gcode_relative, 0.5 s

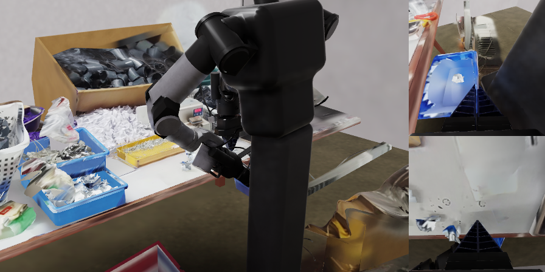R 230 -115 16, 0 2 -100, -16 -99 -2, 0. L 65 -86 -49, -24 -77 -60, -94 34 -6, 4. Camera -890 1245 816, 63 -68 -38, -74 -68 0

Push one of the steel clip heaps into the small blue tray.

T1 G91 G1 X-56.3 Y8.3 Z0.8 A1.6 B-0.4 C0.3 S0.0
T2 G91 G1 X0.0 Y0.0 Z0.0 A0.0 B0.0 C0.0 S0.0
